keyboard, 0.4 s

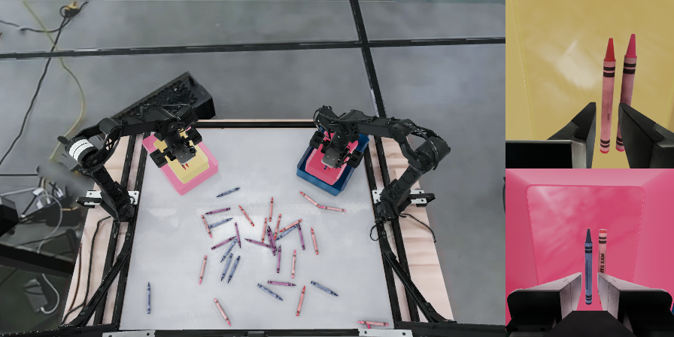R 297 1001 505, 0 100 -1, 85 0 -52, 17. L -272 1003 515, -1 100 0, -79 0 -61, 16. Camera 1036, 0 91 42, 100 0 0

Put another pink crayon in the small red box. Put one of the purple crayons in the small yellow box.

R> a2 r14 s2 x1 L> d1 r14 s1 x1
